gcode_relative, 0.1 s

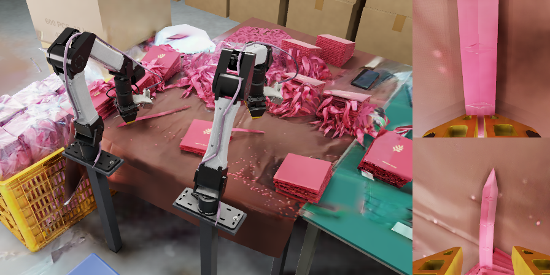R 400 -179 90, -2 0 -100, -75 -66 1, 38. L 211 243 18, -1 0 -100, -52 -85 0, 4. Camera -664 -614 932, 66 39 -64, 50 -86 -1

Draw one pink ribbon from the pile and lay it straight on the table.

T1 G91 G1 X-0.5 Y0.2 Z-0.6 A0.0 B0.0 C0.0 S37.7
T2 G91 G1 X0.1 Y-0.2 Z0.4 A0.0 B0.0 C0.0 S0.0
